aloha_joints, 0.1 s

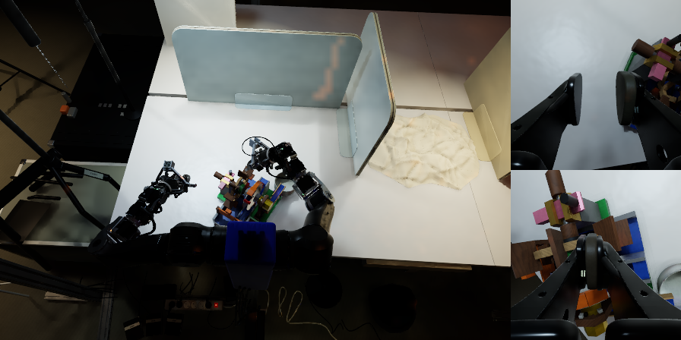R joints 53 16 -49 66 65 9 -66, 404 16 210, 16 57 -81, 66 -66 -34, 0. L joints -6 -67 22 110 -76 18 33, 320 270 240, 68 -19 -71, -10 -98 17, 31. Camera -200 -13 1278, 48 1 -88, 4 -100 1
[-0.097, -1.166, 0.389, 1.912, -1.335, 0.313, 0.570, 0.37, 0.930, 0.273, -0.849, 1.152, 1.127, 0.155, -1.149, 0.00]

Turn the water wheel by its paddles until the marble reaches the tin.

[-0.102, -1.164, 0.394, 1.912, -1.332, 0.317, 0.580, 0.37, 0.917, 0.274, -0.854, 1.159, 1.122, 0.148, -1.140, 0.00]
